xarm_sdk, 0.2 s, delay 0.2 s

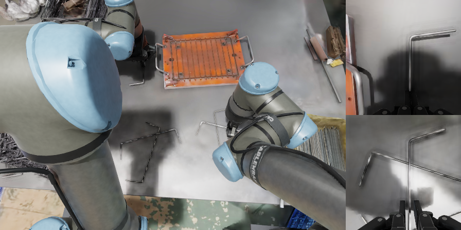R 373 -142 14, 0 0 -100, -98 19 0, 15. L 613 188 19, 2 -5 -100, -15 99 -5, 3. Camera 78 4 750, 40 6 -91, 8 -100 -3
right.set_servo_cartesian([373.1, -142.3, 13.8, 179.9, -0.1, -100.8])
right.set_gripper_position(149)
left.set_servo_cartesian([612.6, 188.1, 18.6, -176.9, 0.5, -171.5])
left.set_gripper_position(26)

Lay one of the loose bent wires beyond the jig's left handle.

right.set_servo_cartesian([373.1, -142.3, 13.8, 179.9, -0.2, -100.8])
right.set_gripper_position(0)
left.set_servo_cartesian([612.6, 188.1, 18.7, -176.8, 0.5, -171.5])
left.set_gripper_position(139)
